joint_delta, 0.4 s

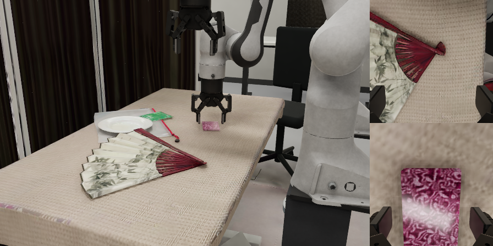R joints 14 14 9 -150 -9 163 53, 391 -69 24, 0 0 -100, -92 -39 0, 74. L joints 1 -41 0 -154 0 112 45, 329 253 304, 0 0 -100, -100 -1 0, 85. Camera -15 1130 422, 37 -88 -31, -92 -39 0

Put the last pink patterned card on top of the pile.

R483421527488547435466501
